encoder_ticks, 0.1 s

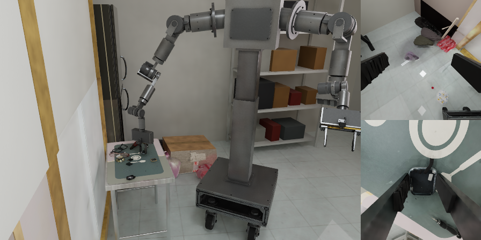R joints 93 -52 -99 -36 46 47 -7, 330 -651 27, 0 1 -100, -6 -100 -1, 38. L joints 81 79 -89 -101 9 68 -17, 621 522 437, 72 0 -69, -1 -100 -1, 96. Torso joints 310. Base. Camera 1842 358 930, -85 -40 -34, -42 91 0
3110,1459,923,1633,2570,2586,1963,38,2967,2941,1035,899,2149,2824,1857,96,310,0,0,2048

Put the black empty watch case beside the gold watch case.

3093,1462,946,1596,2552,2608,2064,27,2967,2941,1035,899,2149,2824,1857,96,310,0,0,2049
